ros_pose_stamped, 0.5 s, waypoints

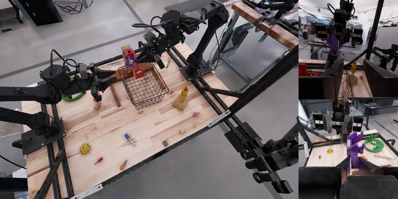R -27 -65 332, 13 90 -42, 99 -16 -5, 11. L -55 61 327, -16 -98 8, -98 17 14, 31. Camera -445 102 774, 44 -23 -87, -46 -89 1
right_pose: {position: {x: -0.0271, y: -0.0645, z: 0.3324}, orientation: {x: -0.653, y: -0.535, z: -0.394, w: 0.364}}
right_gripper: {position: 0.0107}
left_pose: {position: {x: -0.0553, y: 0.0611, z: 0.3275}, orientation: {x: 0.475, y: -0.485, z: 0.434, w: 0.592}}
left_gripper: {position: 0.0312}

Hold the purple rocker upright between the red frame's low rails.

right_pose: {position: {x: 0.0120, y: -0.1169, z: 0.3091}, orientation: {x: -0.657, y: -0.589, z: -0.356, w: 0.307}}
right_gripper: {position: 0.0000}
left_pose: {position: {x: -0.0553, y: 0.0611, z: 0.3275}, orientation: {x: 0.475, y: -0.485, z: 0.435, w: 0.592}}
left_gripper: {position: 0.0322}
